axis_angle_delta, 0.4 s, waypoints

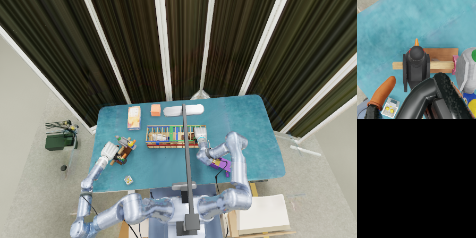R 447 -103 140, 4 58 -81, 100 -6 1, 18, tips -35 95 112, -58 111 138, -43 77 79, -57 76 66, -73 78 57. L 367 459 164, 11 12 -99, 86 -52 3, 66, tips 17 82 132, 33 143 143, 30 84 80, 44 81 69, 59 84 56. Camera -103 22 1354, 51 -1 -86, -6 -100 -2

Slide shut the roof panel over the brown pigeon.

right position: -0.1 -2.4 -0.1; rotation: -0.42 0.32 -0.85 0.4; gripper: 0.0; little: 0.0 0.0 0.0
left position: 0.0 0.0 0.0; gripper: 7.1; thumb: 0.0 0.1 -0.1; index: 0.0 0.0 0.0; little: 0.0 0.0 0.0
